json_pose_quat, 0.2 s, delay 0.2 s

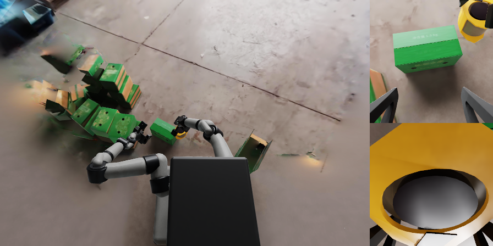R 492 61 203, 19 -17 -97, 62 79 -1, 79. L 381 317 309, 54 -44 -72, -64 -77 0, 72. Camera -157 31 1484, 47 2 -88, 2 -100 -1
{"right": {"position": [0.492, 0.061, 0.203], "rotation": [0.118, 0.323, 0.938, -0.047], "gripper": 0.079}, "left": {"position": [0.381, 0.317, 0.309], "rotation": [0.126, 0.871, -0.314, 0.355], "gripper": 0.072}}

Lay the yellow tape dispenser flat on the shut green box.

{"right": {"position": [0.499, 0.126, 0.206], "rotation": [0.127, 0.228, 0.965, -0.033], "gripper": 0.039}}
